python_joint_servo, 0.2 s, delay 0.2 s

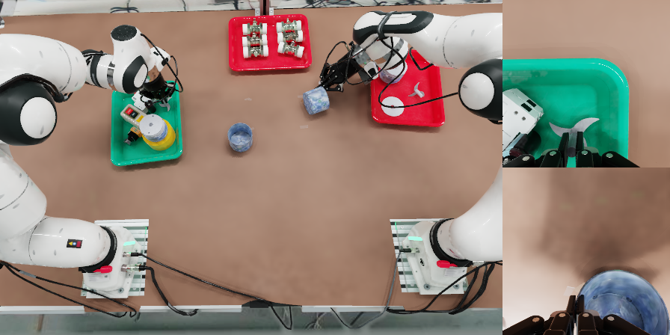R joints 8 41 10 -101 50 128 51, 570 -201 43, -20 65 -73, -95 -30 0, 6. L joints -5 24 -8 -124 5 147 -24, 545 388 46, 1 0 -100, 11 -99 0, 12. Camera -62 34 1051, 31 2 -95, -2 -100 -3
right.servo_j([0.140, 0.722, 0.167, -1.761, 0.870, 2.227, 0.889])
right.gripper.move(0.006)
left.servo_j([-0.088, 0.424, -0.146, -2.172, 0.094, 2.572, -0.421])
left.gripper.move(0.012)

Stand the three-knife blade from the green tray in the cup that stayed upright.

right.servo_j([0.140, 0.726, 0.164, -1.759, 0.863, 2.223, 0.890])
right.gripper.move(0.000)
left.servo_j([-0.087, 0.414, -0.147, -2.180, 0.093, 2.571, -0.420])
left.gripper.move(0.000)
